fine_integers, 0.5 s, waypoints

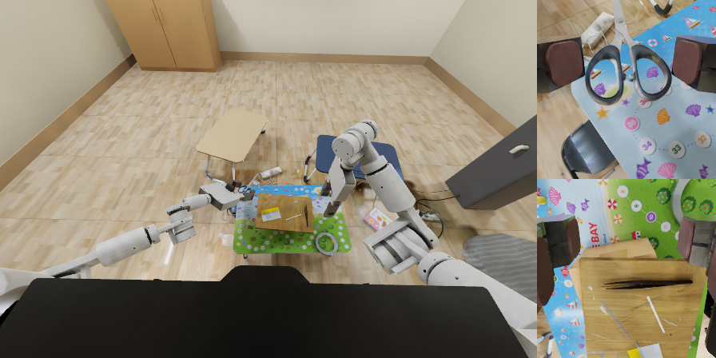R 500 -289 175, 0 0 -100, -100 7 0, 101. L 646 121 84, 63 -46 -63, -60 -80 -2, 63. Base. Camera 65 -3 962, 59 0 -80, 2 -100 2
50022,-28877,17488,21396,-22961,-27,10100,64568,12126,8358,24831,-8357,12003,6321,0,0,0

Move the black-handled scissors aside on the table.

49960,-28866,17465,21436,-22965,-12,10100,65921,11987,7819,24831,-8459,12011,3120,0,0,0
